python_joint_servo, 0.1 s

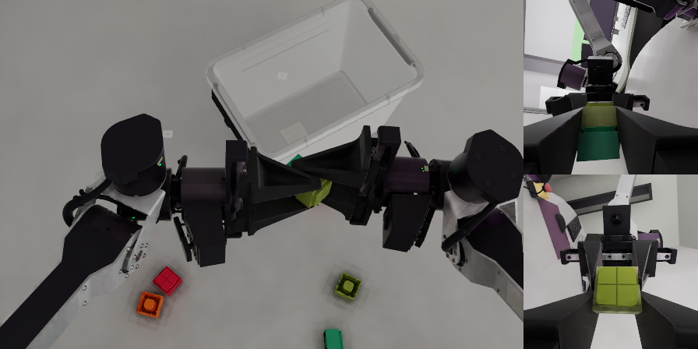R joints 14 87 52 47 -70 -69, 313 -44 332, 10 99 6, 19 -8 98, 31. L joints -29 92 67 15 62 88, 289 -50 335, -2 -100 -7, -18 7 -98, 31. Camera 49 11 946, 40 -2 -92, -5 -100 0
right.servo_j([0.239, 1.527, 0.902, 0.821, -1.220, -1.207])
right.gripper.move(0.031)
left.servo_j([-0.513, 1.609, 1.174, 0.270, 1.079, 1.536])
left.gripper.move(0.031)

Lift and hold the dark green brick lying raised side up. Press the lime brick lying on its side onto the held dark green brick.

right.servo_j([0.234, 1.526, 0.909, 0.812, -1.227, -1.208])
right.gripper.move(0.000)
left.servo_j([-0.492, 1.603, 1.167, 0.256, 1.082, 1.543])
left.gripper.move(0.000)
